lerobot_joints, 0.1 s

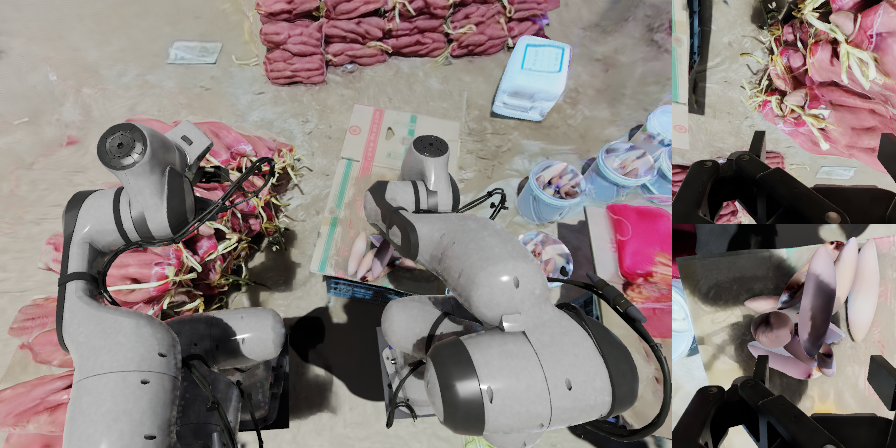R joints -3 -38 7 -170 7 132 20, 301 -205 223, 1 1 -100, 40 92 1, 79. L joints 3 -63 7 -161 4 126 6, 346 278 428, 46 1 -89, 1 100 2, 89. Camera -167 7 1138, 47 -3 -88, -7 -100 0
{"right_j1.pos": -2.7, "right_j2.pos": -38.4, "right_j3.pos": 7.3, "right_j4.pos": -169.5, "right_j5.pos": 7.0, "right_j6.pos": 131.8, "right_j7.pos": 20.3, "right_grip.pos": 89, "left_j1.pos": 3.3, "left_j2.pos": -62.6, "left_j3.pos": 7.0, "left_j4.pos": -160.8, "left_j5.pos": 3.8, "left_j6.pos": 125.5, "left_j7.pos": 5.9, "left_grip.pos": 100}

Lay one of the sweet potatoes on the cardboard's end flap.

{"right_j1.pos": -1.0, "right_j2.pos": -21.9, "right_j3.pos": 9.6, "right_j4.pos": -168.0, "right_j5.pos": 11.7, "right_j6.pos": 140.6, "right_j7.pos": 25.9, "right_grip.pos": 90, "left_j1.pos": 3.3, "left_j2.pos": -62.6, "left_j3.pos": 7.0, "left_j4.pos": -160.8, "left_j5.pos": 3.8, "left_j6.pos": 125.5, "left_j7.pos": 5.9, "left_grip.pos": 100}
